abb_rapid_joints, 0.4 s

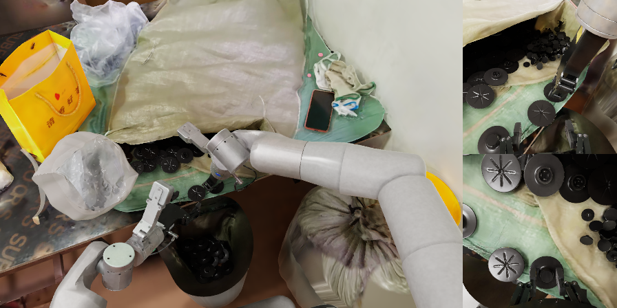R joints 71 17 -94 -67 116 51 -39, 505 -51 29, 21 12 -97, 45 -89 -1, 27. L joints -20 41 51 -98 -41 21 -3, 461 40 54, 60 -63 -50, -72 -69 1, 62. Camera 116 19 876, 48 -15 -87, -29 -96 0
T_ROB_R: MoveAbsJ [70.7,17.0,-93.8,-67.2,116.4,50.8,-38.7], vmax, fine, tool0;
T_ROB_R: g_MoveTo 27.4;
T_ROB_L: MoveAbsJ [-19.7,41.4,50.7,-98.4,-40.9,21.0,-2.9], vmax, fine, tool0;
T_ROB_L: g_MoveTo 62.0;

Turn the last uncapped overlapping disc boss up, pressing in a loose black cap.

T_ROB_R: MoveAbsJ [72.4,18.5,-92.9,-69.9,119.9,51.6,-42.0], vmax, fine, tool0;
T_ROB_R: g_MoveTo 28.0;
T_ROB_L: g_MoveTo 62.4;
